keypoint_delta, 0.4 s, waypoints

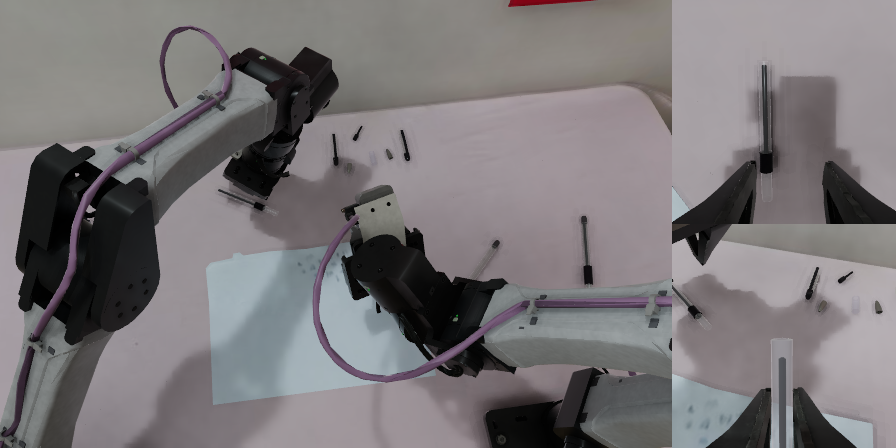R 45 615 285, -32 52 79, 92 -2 39, 11. L -111 645 386, -29 94 17, 41 -4 91, 34. Camera 709, 2 90 43, 100 -2 0

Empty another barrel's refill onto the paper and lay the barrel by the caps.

R497493505512494509492495500 L499508497492502487495497496
